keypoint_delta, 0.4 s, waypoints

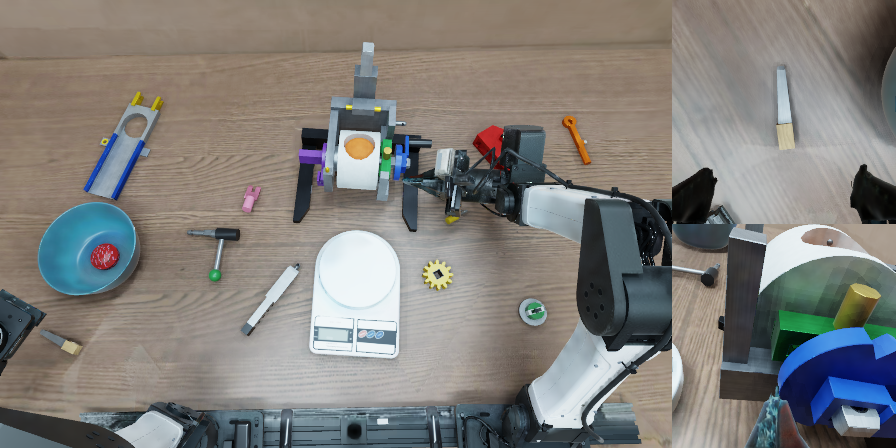R 119 681 334, -95 24 18, 13 -21 97, 0. L -481 659 69, -23 97 12, 48 0 88, 63. Camera 792, -1 94 35, 100 1 0

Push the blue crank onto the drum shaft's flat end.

R503496506500499504500497504 L500500500502500504498500496
